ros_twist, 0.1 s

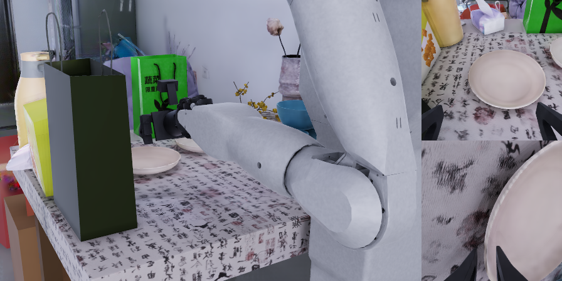R 204 -222 33, 42 24 -88, 76 43 48, 18. L 445 254 154, 93 2 -36, 2 -100 -2, 89. Camera -577 720 461, 82 -49 -29, -51 -86 0

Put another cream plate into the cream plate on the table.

right_twist: {linear: {x: -0.064, y: -0.009, z: 0.152}, angular: {x: 0.06, y: 0.02, z: 0.00}}
right_gripper: {position: 0.020}
left_twist: {linear: {x: 0.000, y: 0.000, z: 0.000}, angular: {x: 0.00, y: 0.00, z: 0.00}}
left_gripper: {position: 0.089}
